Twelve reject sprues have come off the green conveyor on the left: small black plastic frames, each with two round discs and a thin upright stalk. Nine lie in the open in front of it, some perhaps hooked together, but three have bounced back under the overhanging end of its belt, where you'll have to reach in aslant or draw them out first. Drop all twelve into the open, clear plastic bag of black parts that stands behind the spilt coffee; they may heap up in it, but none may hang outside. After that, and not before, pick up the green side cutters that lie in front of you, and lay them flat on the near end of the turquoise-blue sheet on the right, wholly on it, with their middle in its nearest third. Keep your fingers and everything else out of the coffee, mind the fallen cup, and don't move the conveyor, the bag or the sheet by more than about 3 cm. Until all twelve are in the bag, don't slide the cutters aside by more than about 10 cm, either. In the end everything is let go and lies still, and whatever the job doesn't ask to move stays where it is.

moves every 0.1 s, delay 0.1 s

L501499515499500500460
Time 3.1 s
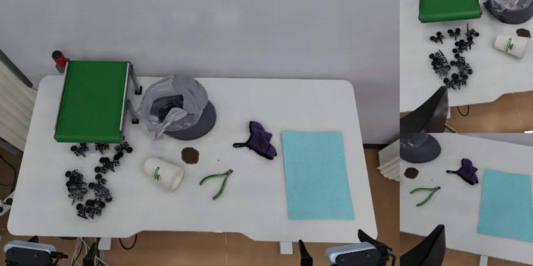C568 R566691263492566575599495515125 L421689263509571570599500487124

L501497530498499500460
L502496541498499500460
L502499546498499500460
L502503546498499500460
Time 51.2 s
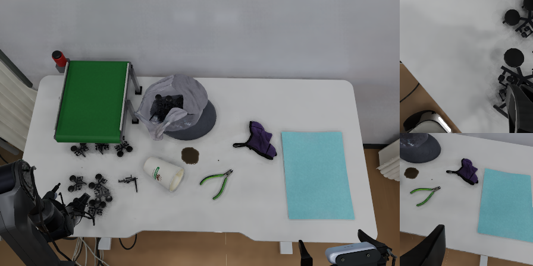C568 R566691263492566575599495515125 L399758292486593534561481577004

L504484488496500499497
L503497491
L502499494
L502500494
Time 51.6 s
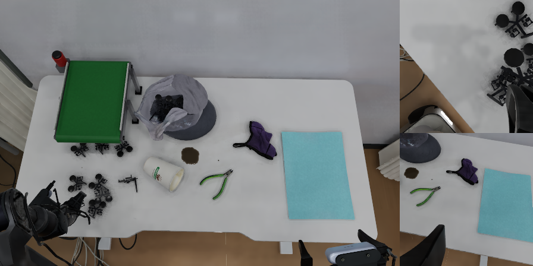C568 R566691263492566575599495515125 L399752290487594531562483577004

L501500495
L501500496
hold
hold
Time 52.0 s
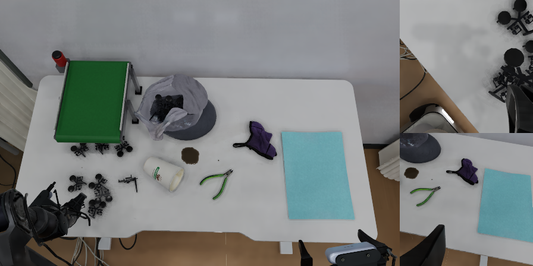C568 R566691263492566575599495515125 L400752289488594530562483577004

hold
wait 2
L508484510501507500497
L516468519500515501497
L525463523498521501497
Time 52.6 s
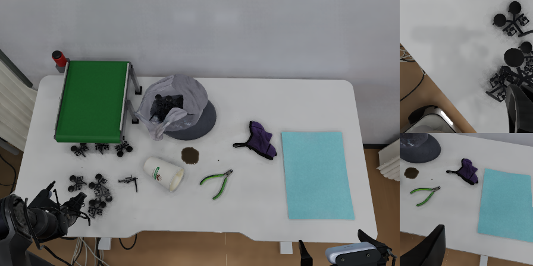C568 R566691263492566575599495515125 L401748291488594532564482575004

L528465527497524501497
L530468531498524502497
L531470534499525502497
L530474533499522501497
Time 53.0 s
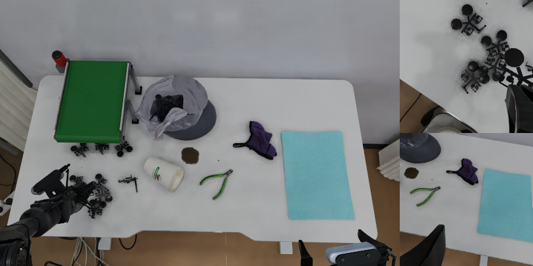C568 R566691263492566575599495515125 L410737299495594533581485556004

L529477532499521502497
L526481528500516501497
L526483528500515501497
L526485529499515501497
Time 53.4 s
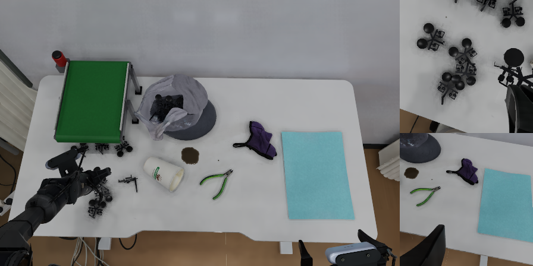C568 R566691263492566575599495515125 L420730309501594533592485538004

L526487529499516502497
L527488530499515502497
L529488530499515502497
L528489529499514502497
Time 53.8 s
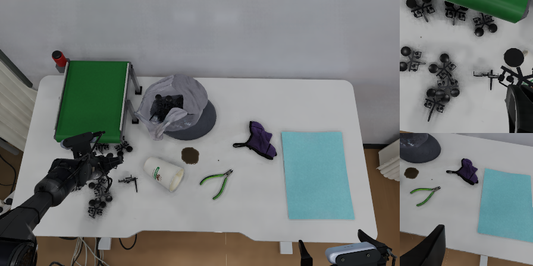C568 R566691263492566575599495515125 L429726318506594533597487521004

L528490530499514502497
L529491531499513502497
L528492530500513502497
L529493530500512502497
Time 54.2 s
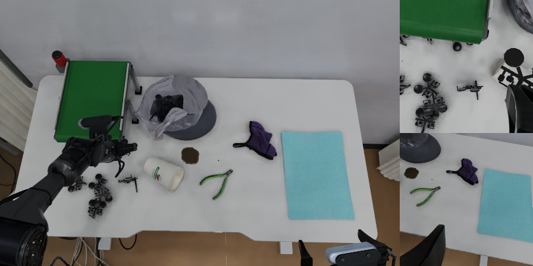C568 R566691263492566575599495515125 L438722328509594532599488507004

L529494531500513502497
L528494530500512502497
L529495531500512502497
L530497532500511502497
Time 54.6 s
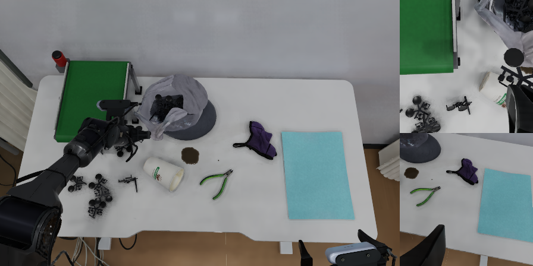C568 R566691263492566575599495515125 L447721338512594531599490493004

L529498530499510502497
L530499530499510502497
L530501530500511502497
L529502529500510502497
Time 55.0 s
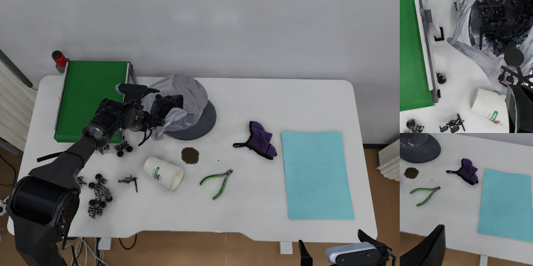C568 R566691263492566575599495515125 L457721348514594530598491482004

L529506529500510502497
L530509530500509502497
L528511528500508502497
L526519524500506502497
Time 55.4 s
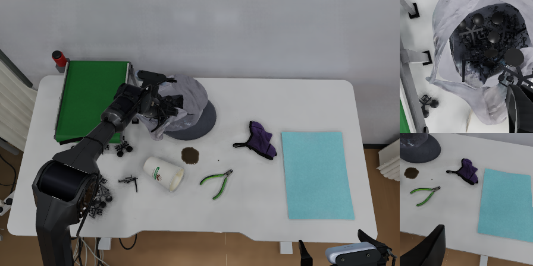C568 R566691263492566575599495515125 L467723358515595529596493472004

L523526522500504501497
L518524517500503501497
L512526512
L509527509
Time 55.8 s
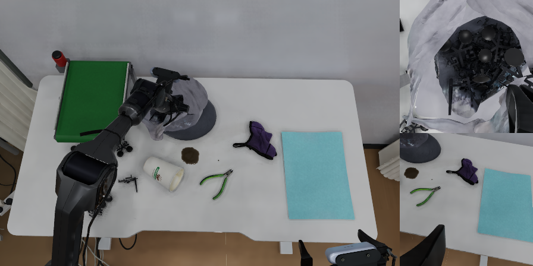C568 R566691263492566575599495515125 L474732364516595527595493468004

L506524507
L505519507
L504508506502501500525
L504501505502501500525
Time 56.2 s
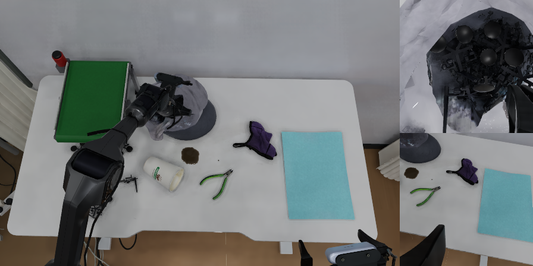C568 R566691263492566575599495515125 L475741365515595526595494468007

L503499505502501500517
L503498505
L503498505
L503498505
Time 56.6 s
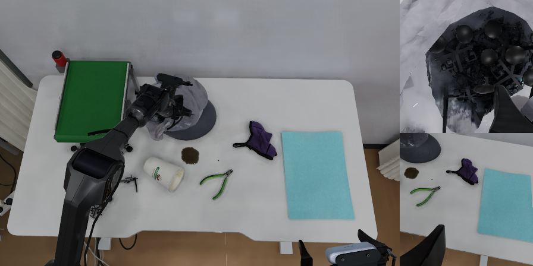C568 R566691263492566575599495515125 L475741365515595526594494468027

L503498504
L502477502
L501456501
L499461500
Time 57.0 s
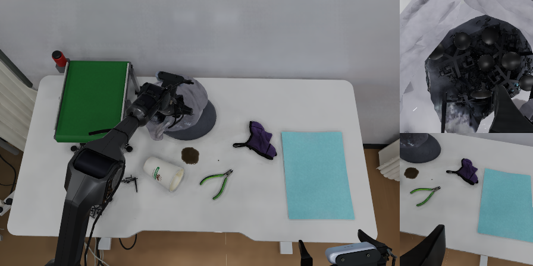C568 R566691263492566575599495515125 L476738367516595527594493467027

L499473499
L498489498
L498497496
L498498497
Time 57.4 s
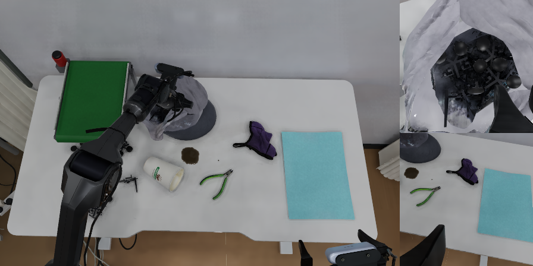C568 R566691263492566575599495515125 L476730367516594528594493467027

L498498497
L498497497
L499497499
L499498499
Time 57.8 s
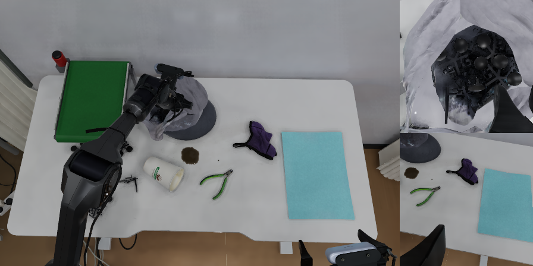C568 R566691263492566575599495515125 L476730367516595527594494467027

hold
hold
hold
hold
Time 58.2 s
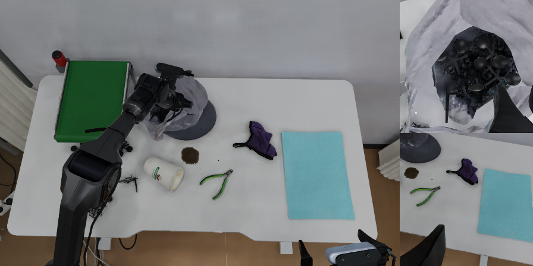C568 R566691263492566575599495515125 L476730367516595528594494467027

hold
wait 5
L489499491501499500500
L478498481502498500500
L472497477504497499500
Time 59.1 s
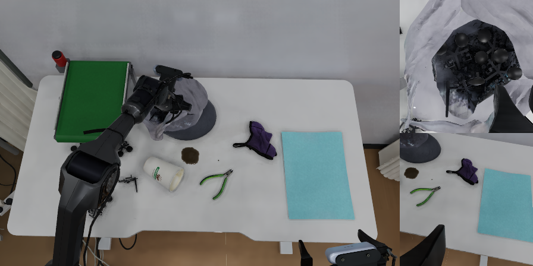C568 R566691263492566575599495515125 L474730363515595526594494467027

L469497478505497499500
L467497479505496499500
L468498479505496499500
L467500479505496499500
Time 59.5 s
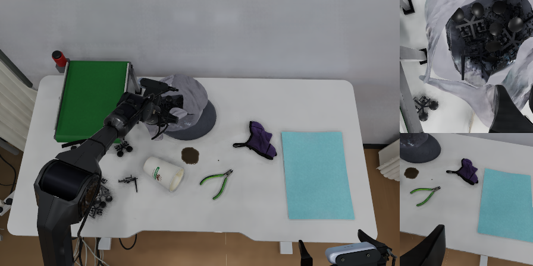C568 R566691263492566575599495515125 L464729354515594530595495470027

L467501478505496500500
L468502478505496500500
L468503478505495500500
L467503478505495500500
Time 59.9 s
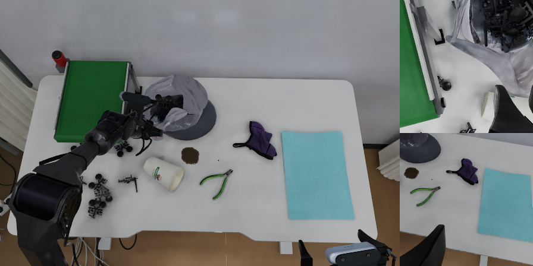C568 R566691263492566575599495515125 L453729345513593534597496474027

L468504479505494500500
L468505478505494500500
L467506478505494500500
L467506478504493500500
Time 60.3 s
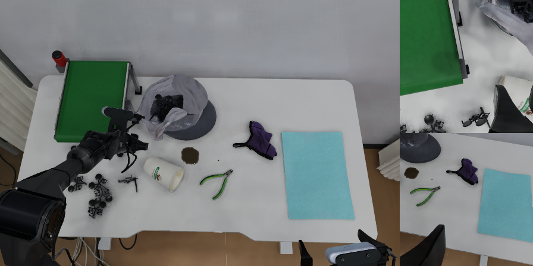C568 R566691263492566575599495515125 L443731336511592538598497480027

L467507479504493500500
L467509478504492500500
L468509479504492500500
L468511479504490500500
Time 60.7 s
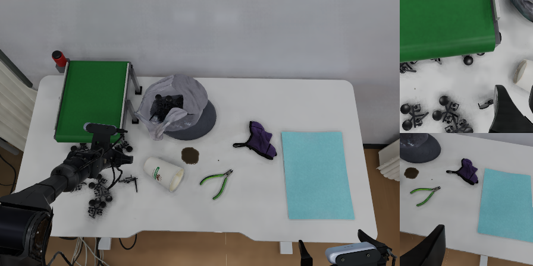C568 R566691263492566575599495515125 L431733327507591541599498487027

L467512479505490500500
L468512480505489501500
L468515481505489501500
L467517482504489501500
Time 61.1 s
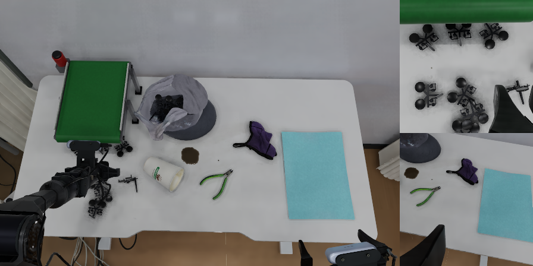C568 R566691263492566575599495515125 L421737319502589545600500497027

L468518482504489501500
L469524483503489501500
L471527484503489501500
L473527487503490501500
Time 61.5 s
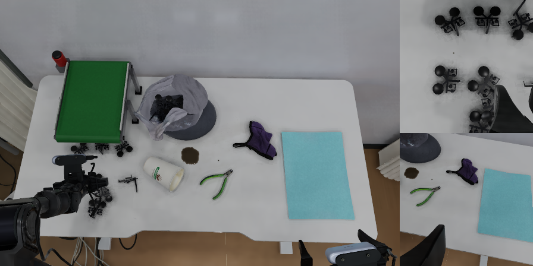C568 R566691263492566575599495515125 L411743313495587548600501509027

L481520491502493501500
L487519496502495501500
L490520499501497501500
L491520499500497501500
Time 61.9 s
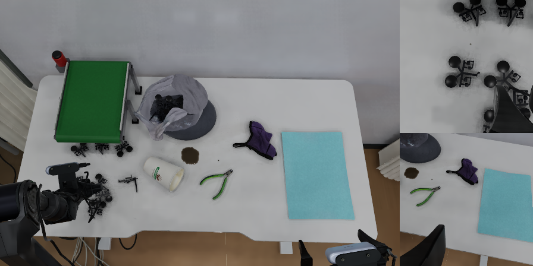C568 R566691263492566575599495515125 L405750311490586550599501516027

L492517500
L493514501501497500500
L492512502501497500500
L492510504501497500500
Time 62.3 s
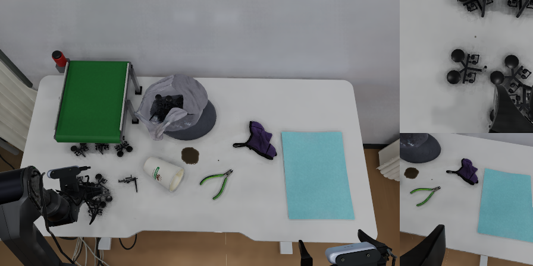C568 R566691263492566575599495515125 L403755309490587549598502518027

L493510504
L494510504
L494509504
L495506504
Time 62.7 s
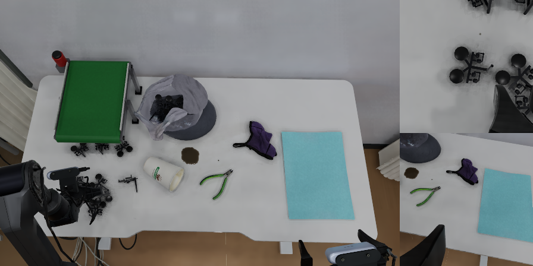C568 R566691263492566575599495515125 L402758309489587548598502519027

L496504504
L497503504
L497502504
L497502504
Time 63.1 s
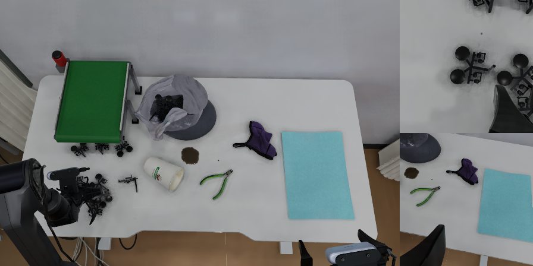C568 R566691263492566575599495515125 L402759309489587549598502520027

L497502504
L497502503
L498501501
hold
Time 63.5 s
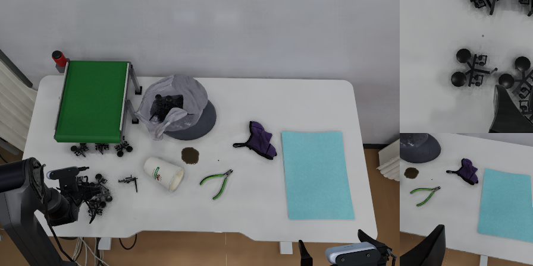C568 R566691263492566575599495515125 L401759310488586549598502520027

hold
hold
L495512508501498501500
L489523516501497501500
L490520516501497501500
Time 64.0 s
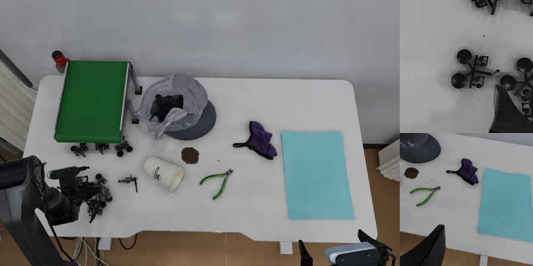C568 R566691263492566575599495515125 L401762312488586549598502520027

L491517513
L493518511
L494516509
L495512508
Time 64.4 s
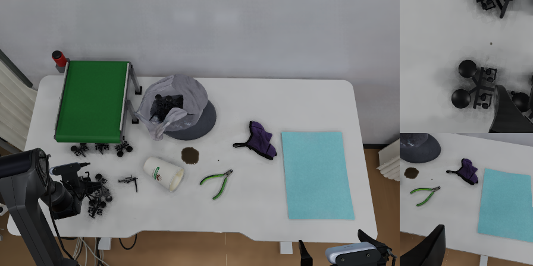C568 R566691263492566575599495515125 L399769316487586550598502522027

L496506504500498501487
L497503502500498501487
L498501500500498501493
hold
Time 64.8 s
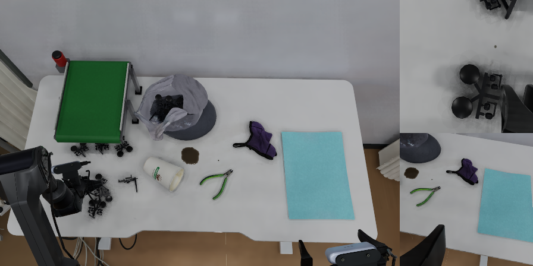C568 R566691263492566575599495515125 L398771318487586550597502523016

hold
hold
L499499500500500500485
L500499500500500500485
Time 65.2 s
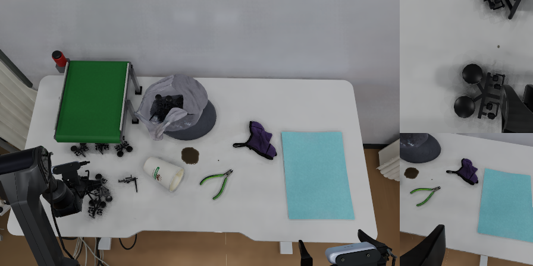C568 R566691263492566575599495515125 L397771318486586549597502524010

hold
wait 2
L500489500
L500478500
L500459499
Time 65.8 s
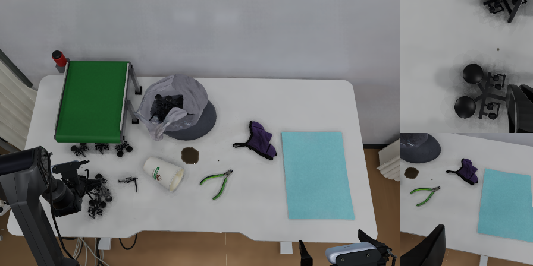C568 R566691263492566575599495515125 L397769319485585551597502524004

L502447494
L502463491497500499497
L502485490496500499497
L502499490496500499497
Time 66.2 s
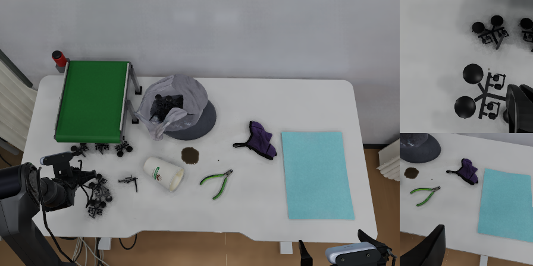C568 R566691263492566575599495515125 L397754321485584553597502524004

L502502491497500499497
L501502493
L501501493
L501501495
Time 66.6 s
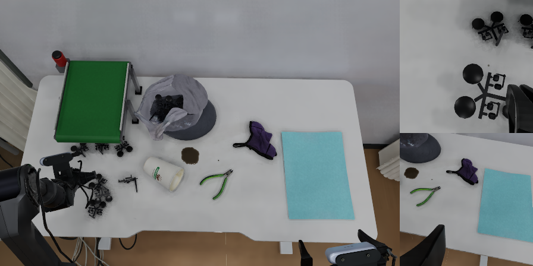C568 R566691263492566575599495515125 L397754320485585551597502524004

L500501496
hold
hold
hold
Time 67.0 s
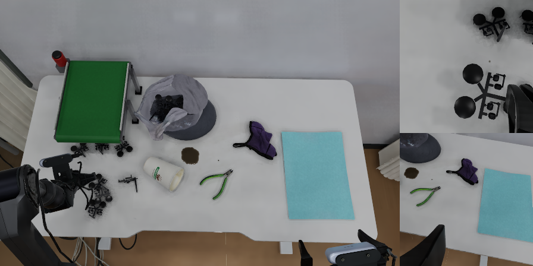C568 R566691263492566575599495515125 L397754319485585550597502524004

hold
L511482508500504500497
L521464514499508499497
L533456520499512499497
L539456526499514499497
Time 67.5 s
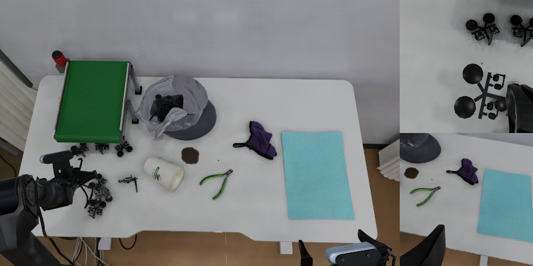C568 R566691263492566575599495515125 L401748320488586550598502520004

L543460532500515499497
L545463533500515499497
L543470531499514499497
L540475528499512499497
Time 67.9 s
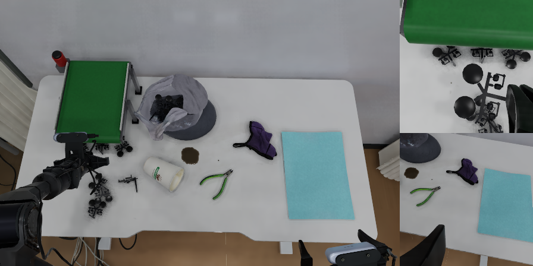C568 R566691263492566575599495515125 L415735329498587550600501502004

L536478526500510499497
L536480526500509499497
L536481527501509499497
L536483526500509499497
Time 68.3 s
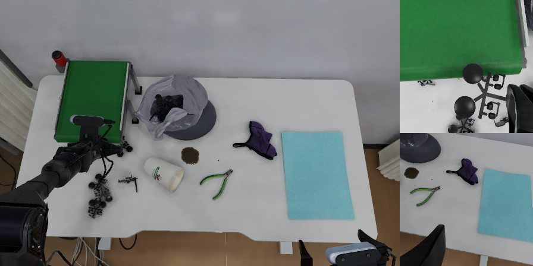C568 R566691263492566575599495515125 L426728337504587549600500490004

L537487525500509499497
L538489525499509499497
L538489525499508499497
L539490526499508499497
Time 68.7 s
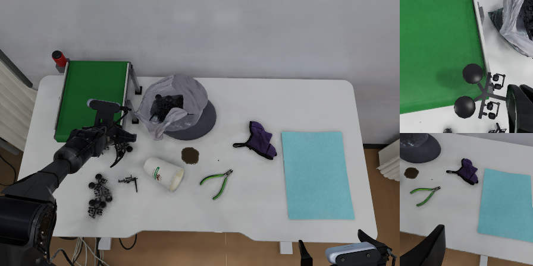C568 R566691263492566575599495515125 L437724344510587548598500480004

L540491526499508498497
L540492525499508499497
L540493525499507499497
L541494525499507499497
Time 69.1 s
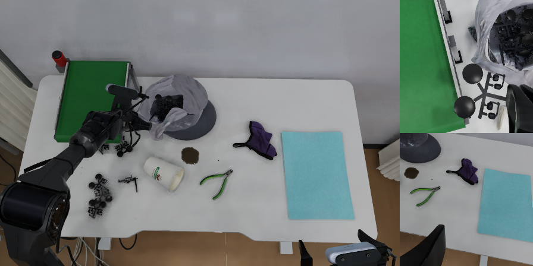C568 R566691263492566575599495515125 L449721352514588546596500472004

L540495525500506499497
L541498525500506499497
L541499525499506499497
L541500525499506499497
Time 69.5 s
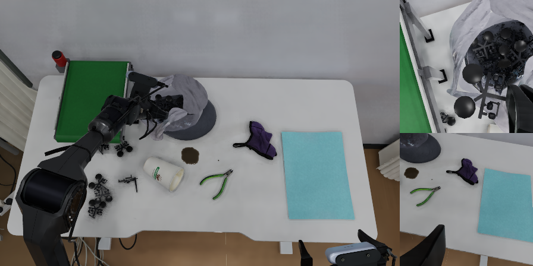C568 R566691263492566575599495515125 L462720360518588544594499465004

L540504524499505499497
L540507523500505499497
L540510522500505499497
L537517520500505499497
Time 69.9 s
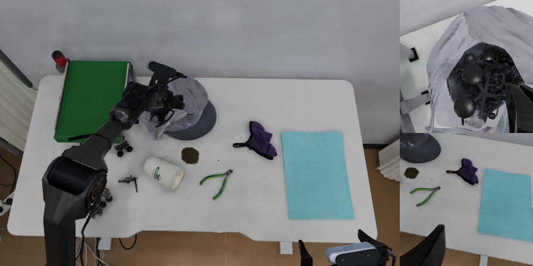C568 R566691263492566575599495515125 L473723368520588542591498459004

L534524519499504499497
L528524515500503499497
L522528510
L517530507
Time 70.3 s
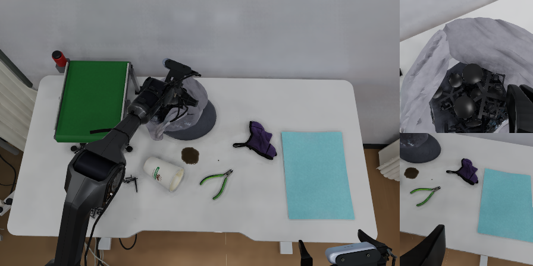C568 R566691263492566575599495515125 L482731374522589540590498456004

L513525506
L511518506502501498497
L510507506503501498525
L509499506503501497525
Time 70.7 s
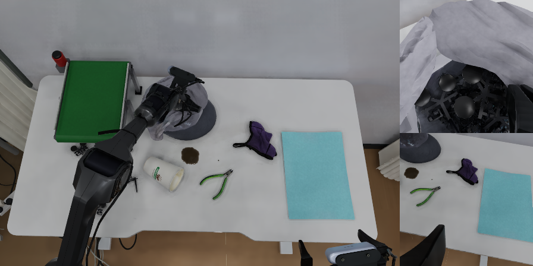C568 R566691263492566575599495515125 L484741374521590538590498456007

L509495506503501497517
L508495506503501498500
L508495505503500498500
L508496504502500498500
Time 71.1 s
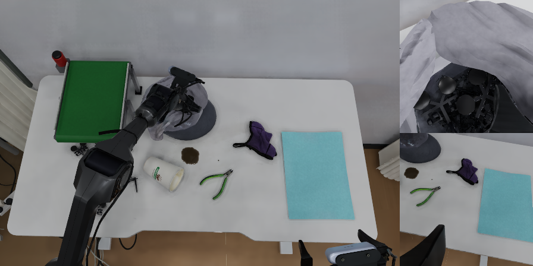C568 R566691263492566575599495515125 L484741374521590539589498455027

L507497503
L505477502
L503458500
L501464498
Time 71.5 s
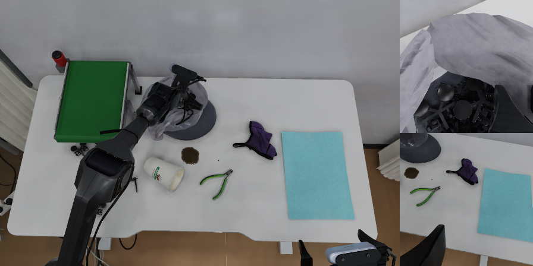C568 R566691263492566575599495515125 L486738376523589541589498455027

L501475498
L500490497
L499498496
L499498496
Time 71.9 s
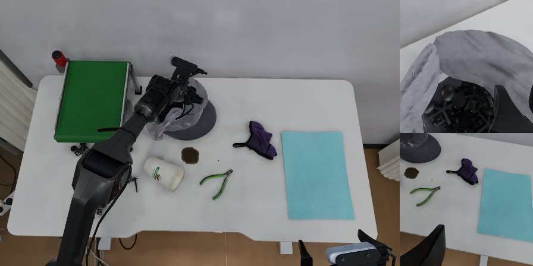C568 R566691263492566575599495515125 L486731376523588542589498454027

L499498496
L499498497
L500498498
hold
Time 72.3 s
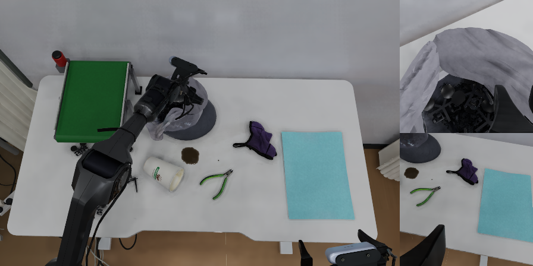C568 R566691263492566575599495515125 L486730376523588541589498455027

hold
hold
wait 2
L490500488499504503506
L481498476498509506506
